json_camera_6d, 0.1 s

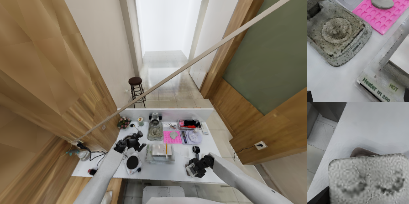R 331 577 726, -39 77 50, -40 -63 66, 75. L -96 332 735, 57 18 80, 63 52 -57, 89. Base. Camera 978, -4 -71 -70
{"right": {"position": [0.331, 0.577, 0.726], "rotation": [-0.829, -0.055, -0.556, -0.403, -0.630, 0.664], "gripper": 0.075}, "left": {"position": [-0.096, 0.332, 0.735], "rotation": [0.524, -0.831, -0.187, 0.629, 0.525, -0.574], "gripper": 0.089}, "base": [0.000, 0.000, 0.000]}

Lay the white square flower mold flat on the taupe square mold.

{"right": {"position": [0.329, 0.584, 0.739], "rotation": [-0.828, -0.056, -0.557, -0.399, -0.638, 0.658], "gripper": 0.069}, "left": {"position": [-0.096, 0.332, 0.735], "rotation": [0.524, -0.831, -0.186, 0.630, 0.525, -0.572], "gripper": 0.090}, "base": [0.000, 0.000, 0.000]}
